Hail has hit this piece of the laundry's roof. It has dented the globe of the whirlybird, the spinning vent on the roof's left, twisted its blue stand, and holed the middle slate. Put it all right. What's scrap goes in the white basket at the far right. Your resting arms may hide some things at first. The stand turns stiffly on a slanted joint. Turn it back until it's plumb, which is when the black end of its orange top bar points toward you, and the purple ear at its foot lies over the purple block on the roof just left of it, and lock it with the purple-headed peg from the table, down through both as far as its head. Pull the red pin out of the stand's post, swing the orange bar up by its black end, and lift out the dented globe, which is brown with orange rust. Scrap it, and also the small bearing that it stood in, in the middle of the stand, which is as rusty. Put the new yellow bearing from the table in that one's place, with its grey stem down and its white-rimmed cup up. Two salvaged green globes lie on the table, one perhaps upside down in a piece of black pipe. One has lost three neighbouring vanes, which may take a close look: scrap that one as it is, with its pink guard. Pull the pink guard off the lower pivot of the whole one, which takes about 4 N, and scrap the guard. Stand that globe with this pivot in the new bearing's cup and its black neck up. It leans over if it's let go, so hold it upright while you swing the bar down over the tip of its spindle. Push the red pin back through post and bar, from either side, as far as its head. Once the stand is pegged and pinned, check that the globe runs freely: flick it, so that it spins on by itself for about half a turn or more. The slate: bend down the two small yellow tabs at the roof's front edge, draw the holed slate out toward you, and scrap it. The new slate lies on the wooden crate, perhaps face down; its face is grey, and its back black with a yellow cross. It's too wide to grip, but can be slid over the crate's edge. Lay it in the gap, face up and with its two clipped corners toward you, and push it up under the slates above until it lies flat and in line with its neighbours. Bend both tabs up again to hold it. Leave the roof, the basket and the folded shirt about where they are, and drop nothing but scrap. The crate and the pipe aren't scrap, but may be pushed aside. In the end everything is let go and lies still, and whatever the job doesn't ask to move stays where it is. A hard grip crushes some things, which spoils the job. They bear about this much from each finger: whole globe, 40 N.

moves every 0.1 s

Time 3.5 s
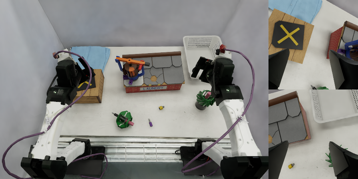C560 R579668375506545589596520483085 L431664376491545589592469525084

R489497504503491500500 L509502493500506506500
R478494508505482500500 L519503486500511511500
R464492513509470499500 L533508478499521519500
R455489518513462497500 L539507473500526524500
R450489519515458497500 L538511475500529527500
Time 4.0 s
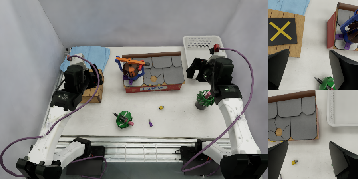C560 R571668377487542590597522504085 L442667371503547588598480508084

R449487518517456496500 L535517479499530529500
R448485514518456496460 L530522484498529530460
R447484511519455496460 L529524486498529531460
R447484508519455497460 L529524488499530531461
R447481506520455497460 L529526490499530531487
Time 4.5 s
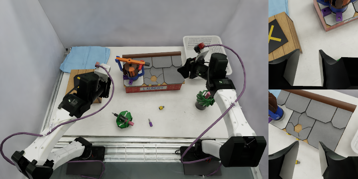C560 R553670383442533574581518555033 L459676362524554581592514463038

R446476505522455498460 L528527491499530531492
R444470503524454499475 L527527491499531530500
R443470502524455501500 L527526490499532530500
R444473502523455501500 L528526489499533529500
R445477503520459502500 L530526487499534529500
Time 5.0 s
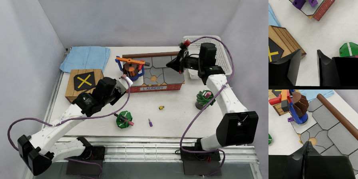C560 R533666387412522542544506590000 L471687357533566568561540431034

R446479504519461503500 L530525487500534528500
R448485502514470503500 L530523486500535527500
R450490501510477502500 L531521486500535525500
R458494497506485502500 L531520485500536525500
R464494497504490501500 L533517485500536524500
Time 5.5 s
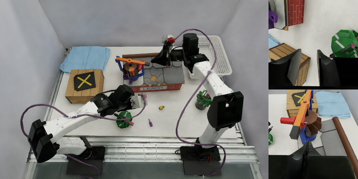C560 R514664390403517515514496599000 L482700350533580551511550414034

R479494498504494501500 L534514485500537523500
R489491501504497502500 L535512485500537522500
R492490493503501503500 L534513483500537522500
R491490485501503503500 L534515482499536523500
R484493472499505504500 L533516480498536523500
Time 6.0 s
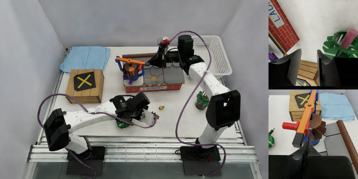C560 R510667388402516513513497599000 L495708343527590536459544420034

R480488463499506506500 L532517479498536524500
R474482462501505508500 L530518477497536525500
R468481462501503509500 L529519476497536525500
R470482472502502508500 L528520476497535526500
R474483479502501507500 L527521475497535526500
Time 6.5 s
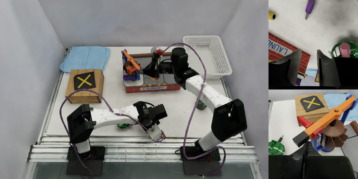C560 R501668376403514518519502598000 L508718334511596524419523446034

R480482485503500506500 L524522477497531525500
R482482487504500506500 L521522479497528523500
R487482489505499506500 L512522486498520518500
R491481491506499505500 L505520491499514513500
R495481493506499505500 L498511497500508509500
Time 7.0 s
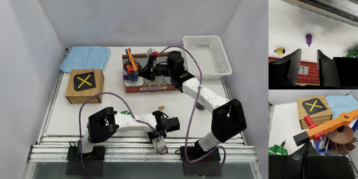C560 R496669374403512519520505598000 L517729326498598520405504470034

R496481493506499504500 L498502500500505506500
R496481493506499504500 L498497502501503504500
R496481493506499504500 L498496502501502503500
R496481493506499504500 L497496502501502503500
R497481494506498504500 L497496502501502503500
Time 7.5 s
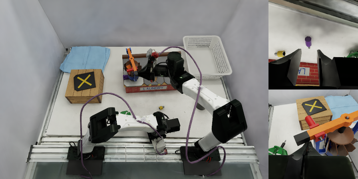C560 R496668374403511520521504598000 L517730326496598520404502472034

R497483495505498503500 L498496502500501503500
R499487497504498502500 L498497501
R499491499503498502500 L498499500
R499495500 L497501500
R500502502 L498501500
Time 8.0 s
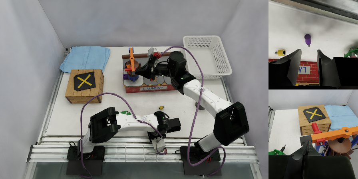C560 R495662372402505518518497598000 L516728327494598520404500473034

R500509504496501498500
R501510504496501497500
R501510504496501497500
R501510504496501497500
R501512504496501497500
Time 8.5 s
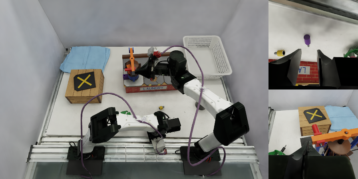C560 R495661372402505518518497598000 L516729327494598520404500473034

R501513504496501497500
R501511504497501498500
R501508503
R501504503
R501502502
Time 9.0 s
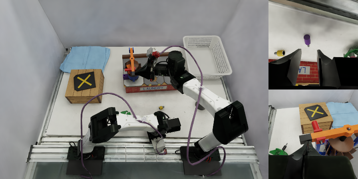C560 R495664372402507517518500598000 L516729327494598520404499473034

R501501502
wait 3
R512501498 L502510505501499499500
R524501495500499500500 L505520510501497498500
R530500495500500500500 L504524510501497499500
R532497492500501500500 L501525509
R521491488 L497520505
R511491486 L495517503500499501500
